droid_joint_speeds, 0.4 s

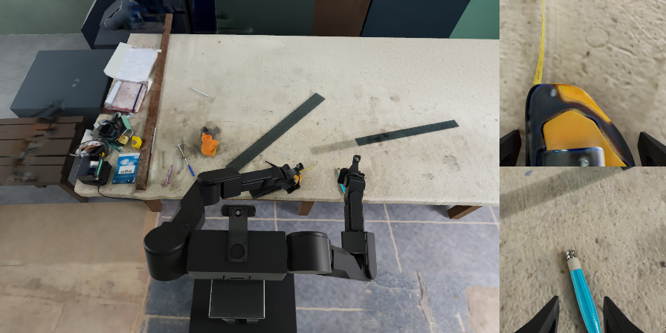R joints -5 40 -7 -95 -38 -10 59, 450 -474 119, 69 -14 -71, -21 -98 -1, 31. L joints 56 9 -92 53 60 1 -33, 457 -243 23, 27 -60 -76, -92 -40 0, 84. Camera -190 -35 1278, 50 1 -87, 2 -100 0

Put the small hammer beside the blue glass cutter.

[0.00, 0.00, 0.00, 0.00, 0.00, 0.00, 0.00, 0.68, 0.03, -0.32, 0.13, 0.66, 0.01, 0.56, -0.28, 0.20]
